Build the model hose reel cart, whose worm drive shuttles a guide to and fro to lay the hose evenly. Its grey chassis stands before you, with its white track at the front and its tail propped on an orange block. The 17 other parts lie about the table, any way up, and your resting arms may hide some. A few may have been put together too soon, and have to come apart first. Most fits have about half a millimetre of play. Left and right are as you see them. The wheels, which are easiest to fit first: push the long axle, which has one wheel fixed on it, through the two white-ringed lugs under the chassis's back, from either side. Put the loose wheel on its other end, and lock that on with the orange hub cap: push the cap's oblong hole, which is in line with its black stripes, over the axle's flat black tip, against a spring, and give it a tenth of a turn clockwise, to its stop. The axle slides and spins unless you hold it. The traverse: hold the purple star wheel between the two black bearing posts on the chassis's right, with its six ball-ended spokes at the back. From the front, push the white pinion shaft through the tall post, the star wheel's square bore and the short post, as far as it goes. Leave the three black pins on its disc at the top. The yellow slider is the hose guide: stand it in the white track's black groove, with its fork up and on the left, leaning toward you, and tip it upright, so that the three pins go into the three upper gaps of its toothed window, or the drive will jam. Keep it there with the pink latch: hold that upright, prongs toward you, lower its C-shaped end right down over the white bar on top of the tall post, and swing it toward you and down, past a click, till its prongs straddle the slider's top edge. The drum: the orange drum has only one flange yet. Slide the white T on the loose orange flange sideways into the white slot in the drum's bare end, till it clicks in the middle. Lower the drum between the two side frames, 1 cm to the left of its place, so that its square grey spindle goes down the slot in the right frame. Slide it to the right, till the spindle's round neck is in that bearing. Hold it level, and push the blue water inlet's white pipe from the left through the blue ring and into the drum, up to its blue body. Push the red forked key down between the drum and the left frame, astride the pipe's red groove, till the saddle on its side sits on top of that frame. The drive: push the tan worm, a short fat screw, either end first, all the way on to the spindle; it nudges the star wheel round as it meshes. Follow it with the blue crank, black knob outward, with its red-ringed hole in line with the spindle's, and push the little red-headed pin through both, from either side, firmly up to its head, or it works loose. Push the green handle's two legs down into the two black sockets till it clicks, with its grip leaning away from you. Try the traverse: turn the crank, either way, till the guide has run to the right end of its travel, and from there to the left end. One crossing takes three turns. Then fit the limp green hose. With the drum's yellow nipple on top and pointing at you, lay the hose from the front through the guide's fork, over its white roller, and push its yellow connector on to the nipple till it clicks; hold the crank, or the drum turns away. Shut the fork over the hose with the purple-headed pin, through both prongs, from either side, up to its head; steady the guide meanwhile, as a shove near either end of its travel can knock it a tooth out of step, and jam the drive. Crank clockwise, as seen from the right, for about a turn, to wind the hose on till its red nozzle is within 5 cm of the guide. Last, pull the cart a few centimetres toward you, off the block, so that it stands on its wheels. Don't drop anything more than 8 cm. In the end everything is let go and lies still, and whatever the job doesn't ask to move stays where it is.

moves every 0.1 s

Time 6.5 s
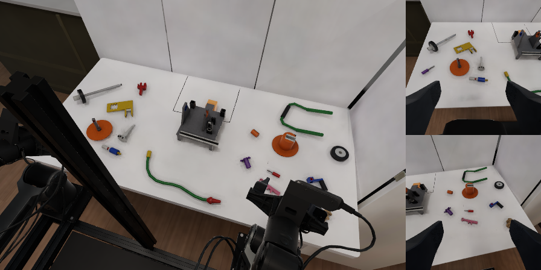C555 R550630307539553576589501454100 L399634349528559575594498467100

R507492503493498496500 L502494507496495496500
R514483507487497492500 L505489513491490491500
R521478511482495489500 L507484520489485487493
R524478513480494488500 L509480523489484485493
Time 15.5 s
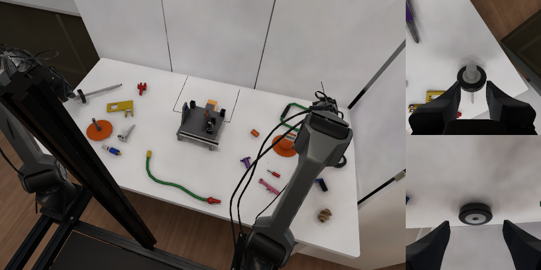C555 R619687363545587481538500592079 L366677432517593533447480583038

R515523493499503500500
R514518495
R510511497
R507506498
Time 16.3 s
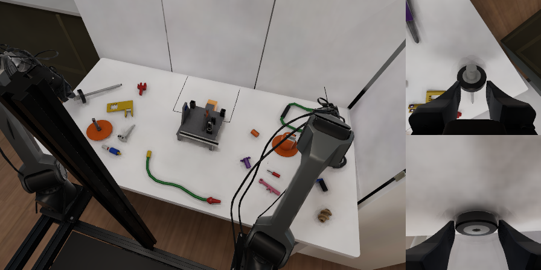C555 R622693362545587480540501592063 L366677432517593533447480583038

R502501499500501500460
R501501499500500500460
R501501499500500500460
R500501499500500500460
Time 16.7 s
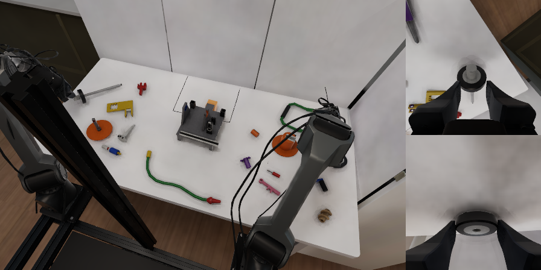C555 R622693362545587480540500592062 L366677432517593533447480583038

R500485499
R499470499
R499471499
R499478500
R499489500
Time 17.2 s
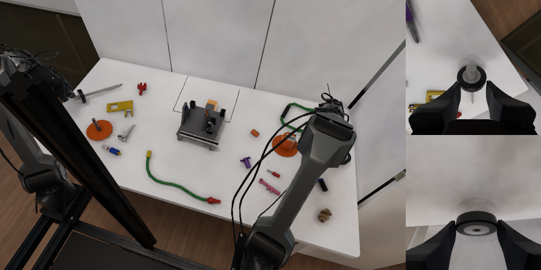C555 R623687362546587480540500592062 L366677432517593533447480583038

R498494499
R498495499
R498495499
R498495499
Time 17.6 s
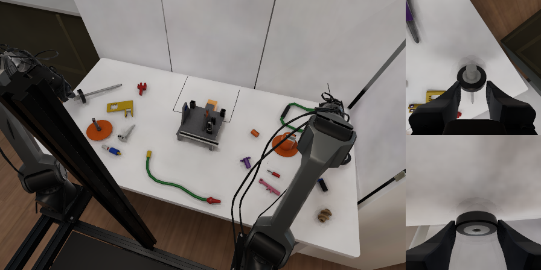C555 R623687361545587480540501592062 L366677432517593533447480583038

R499496500
R499497500
hold
hold
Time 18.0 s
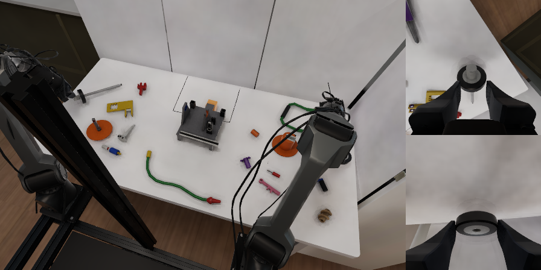C555 R623685361545587480540500591062 L366677432517593533447480583038

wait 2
L502509502
L504519503499500501500
L505525504
L507527503
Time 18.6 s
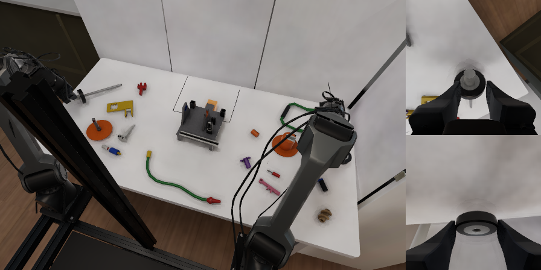C555 R623685361545587480540500591062 L365680434516593534446479582038

L507523503
L506519503
L505512501
L505507500
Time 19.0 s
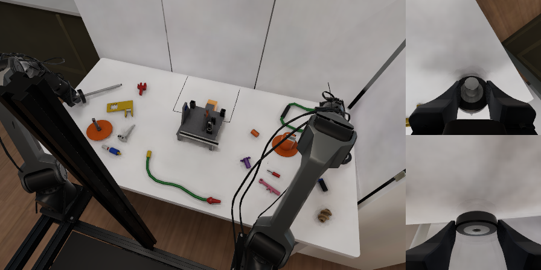C555 R623685361545587480540500591062 L366687435516593533446480582038

L504503500
L504502499
L504502499500501500463
L504502499500501500463
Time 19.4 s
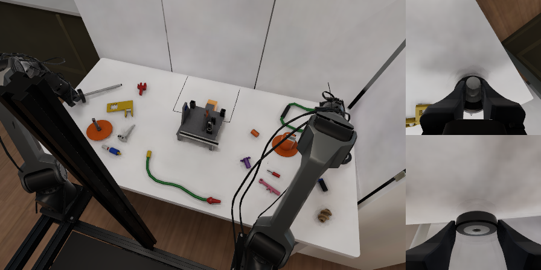C555 R623685361545587480540500591062 L366687435516593534446480582022

L503502498500501500478
L503502498499501500481
L503502498499501500481
L503502498499500500481
L502486498
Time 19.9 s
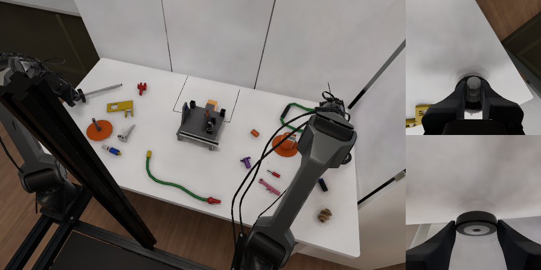C555 R622685361545587480540500591062 L367687435515593534446479582020

L502471497
L500472497
L497477500
L495485504
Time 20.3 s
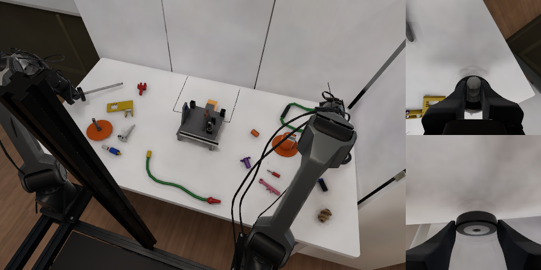C555 R622685361545587480540500591062 L368683433517594531447482583020

L495488504
L494489505
L494489505
L495490504
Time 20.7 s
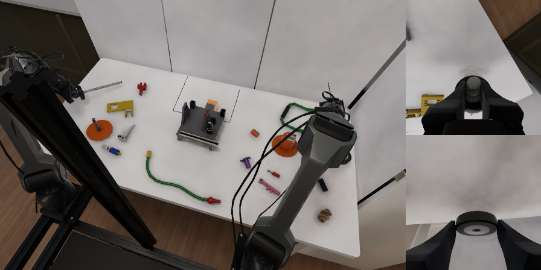C555 R622685361545587480540500591062 L368681434516593533447480582020

L496493502
L497497500
hold
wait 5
R490492508501496499490 L511497504500505499490
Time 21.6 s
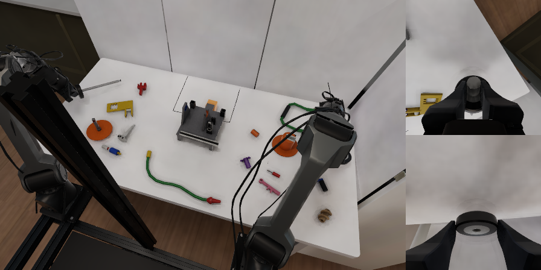C555 R622685361545587480540500592062 L367680435516593533447480582020

R480484515503492497490 L522494508500510498490
R472478521504489496490 L530492512499514497490
R481483518504492496490 L526496509499511497490
R481483517504492496490 L529499507499512497490
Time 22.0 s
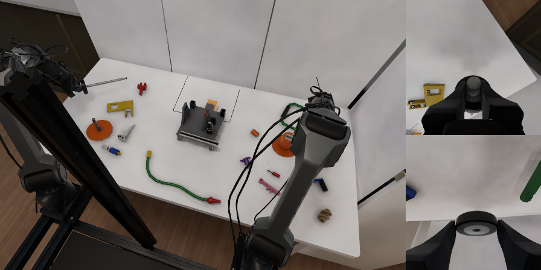C555 R614679366549586486531497595062 L373676438520593532456480588020

R478481515505491495490 L532501506499512496490
R473478516505489495490 L536500508499514496490
R469478520505487495490 L541501508499516496490
R468479523506487495490 L543503507500517496490
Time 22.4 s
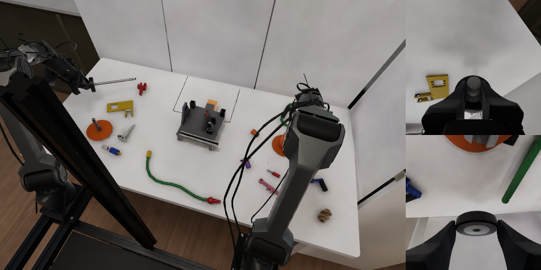C555 R606673370553584494522493597062 L381675440526592529467481592020

R469481521505487495490 L542505505500516497490
R469484524505487495490 L542506504500516497490
R469487527504486495490 L543506503500516496490
R470489527504487495490 L542505503501515496490
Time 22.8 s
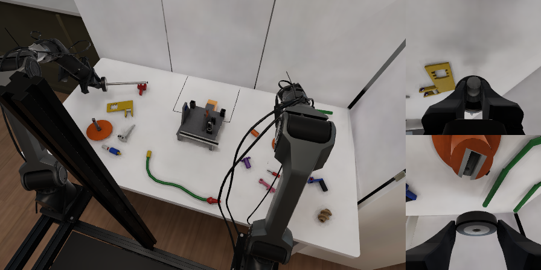C555 R593667378558581507505488599062 L395675442533591524485480597020

R469491528503486495490 L542505501501515496490
R468492529503486495490 L542505501501516496490
R468493530503486495490 L542505500501516496490
R466493530504487495490 L544505498501516496490
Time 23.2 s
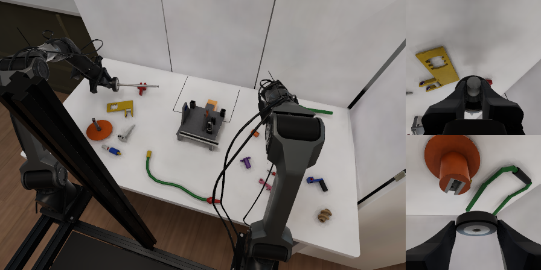C555 R582665386560578518489486598062 L406676442540590520501478598020

R465493529504487495490 L546505496501516496490
R465493529504487495490 L547505495501516496490
R464493528504486496490 L549506493501516496490
R463494527504486496490 L549506492500516496490
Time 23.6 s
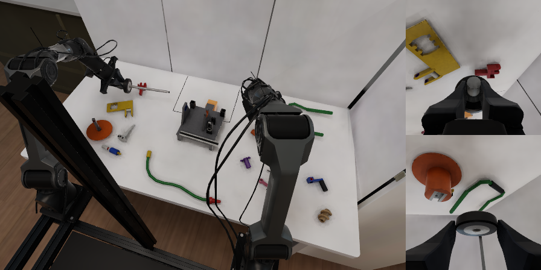C555 R570663393560575529474484595062 L420676441545588515517476596020

R462494526504487496490 L549507491500515496490
R461494525504487496490 L545510491500513496490
R460494524504487496490 L540513492500511496490
R460494523504487497490 L536515493500509497490
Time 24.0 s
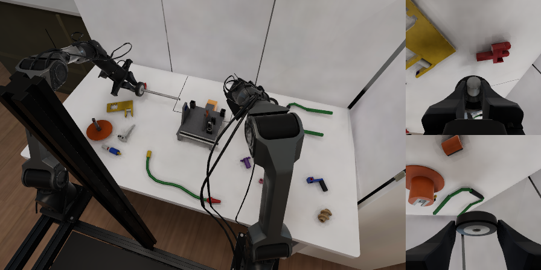C555 R558661399558572539462482591062 L431678439549587509528475593020

R459494521505487497490 L530519497500505497490
R458493519505487497490 L525523500500502498490
R458493518505488497490 L521525503
R457493517505488497490 L515519503
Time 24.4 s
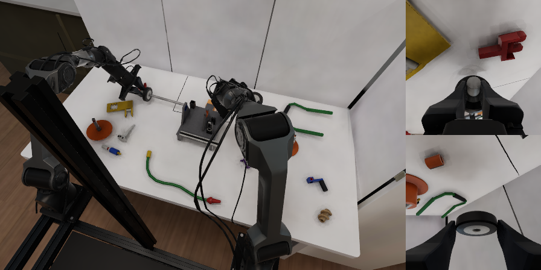C555 R543658404554568550447480583062 L439685437550586506532475591020

R456493515505487497490 L511511502
R456493514505487497490 L508505501
R455493512505488498490 L506503501
R455493511505488498490 L506503501
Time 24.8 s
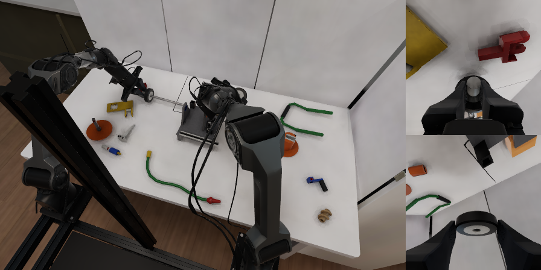C555 R529656407548564560436478574062 L440686438550586506532475591020

R455493510505488498490 L505503500
R455493508505488498490 L504502500
R454493507505488498490 L502501500
R454493506505488499490
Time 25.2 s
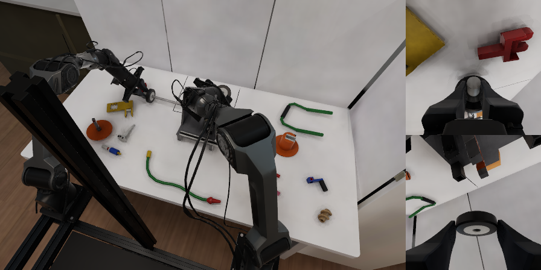C555 R514654408541560568427477564062 L441687438551586506532474591020

R454492505505488499490
R454492503505488499490
R457493502505488499490
R468495502504491499490
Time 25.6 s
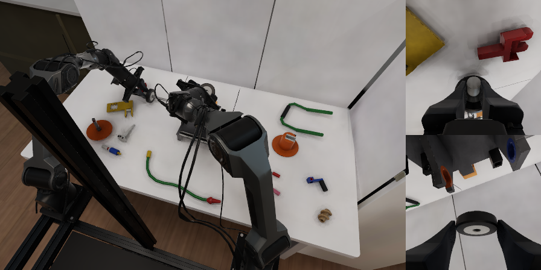C555 R500652407533557576419476553062 L441687438551586506532474591020

R473496502503493500490
R477497502503494500490
R478497501503494500490
R479497501503495500490
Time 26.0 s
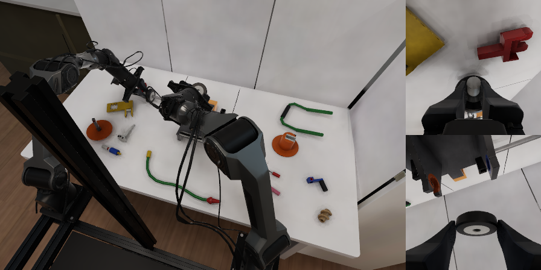C555 R494651407529555578416475548062 L441687438551586506532474591020

R482498502502495500490
R485498502502496500490
R487498503502497500490
R487498503502497500490
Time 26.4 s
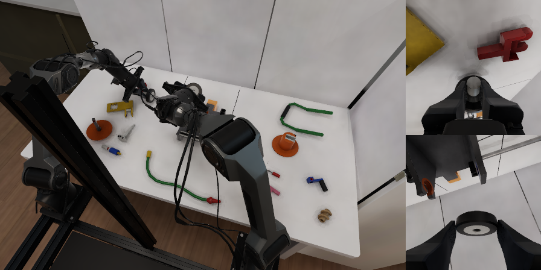C555 R490650406526554580414475545062 L441687438551586506532474591020

R487498502502497500490
R489498502502497500490
R492498503
R495499503
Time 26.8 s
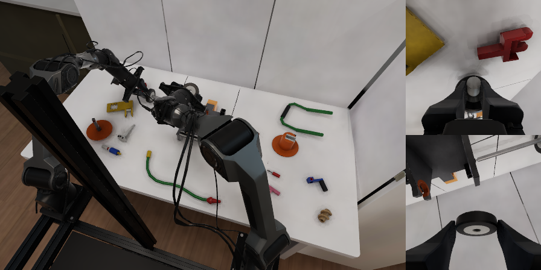C555 R487649406524553581413475543062 L441687438551586506532474591020

R496500504
R496500504
R496500503
R496500504
R496500503
R497500502
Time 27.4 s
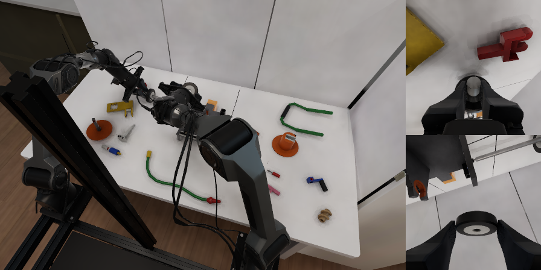C555 R487650406524552582413474542062 L441687438551586506532474591020

hold
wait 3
L502500499500501500490
L504501499500503500490
L504501499
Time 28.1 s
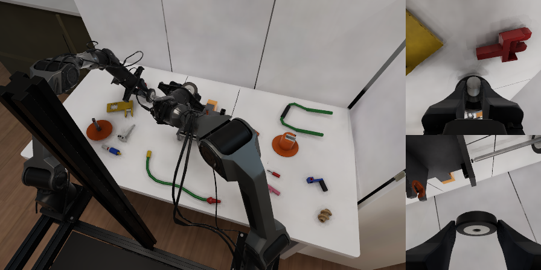C555 R486649406523552582413474542062 L441687438551586507532474591020

L504501498
L503500497
L502500497
L502500498
L502500497
L502500497
L501500497
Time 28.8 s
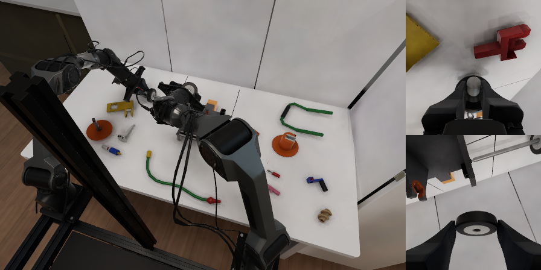C555 R486649406523552582413474542062 L442687438551586506533473591020

L500501498
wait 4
L500500499
L500499498501499500490
hold
